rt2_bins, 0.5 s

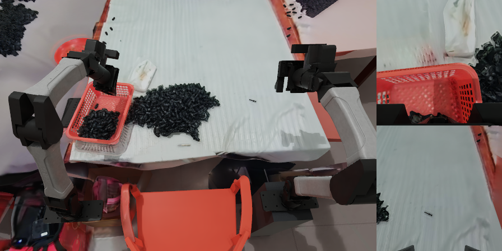R 339 -390 225, 76 -1 -65, -2 -100 -1, 74. L 444 279 107, 43 -13 -90, -27 -96 0, 23. Camera -183 -11 845, 52 -3 -85, -5 -100 0

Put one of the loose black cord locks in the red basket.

0 128 128 128 128 128 128 0 127 129 78 127 129 127 255
